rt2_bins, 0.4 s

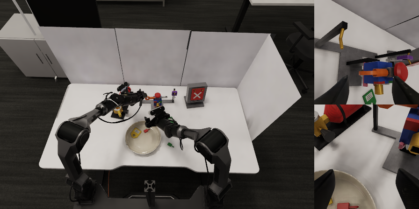R 373 8 117, 66 49 -57, 53 -84 -11, 72. L 454 70 184, 59 -53 -62, 6 -73 68, 49. Camera -153 -35 1028, 55 2 -83, 5 -100 1

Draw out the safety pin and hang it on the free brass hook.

0 155 110 143 130 93 51 70 128 128 128 128 128 128 132
